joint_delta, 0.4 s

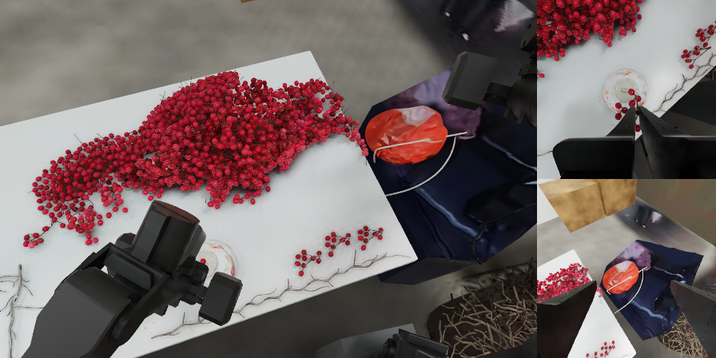R joints -30 79 97 -61 -1 1, 313 -404 345, 65 -35 -67, -49 -87 -2, 86. L joints -39 66 56 -57 -2 -5, 206 71 154, 34 -22 -91, -56 -83 -1, 3. Camera 44 -20 742, 45 -9 -89, -19 -98 0

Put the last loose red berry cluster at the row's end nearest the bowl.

L365679530647506515497
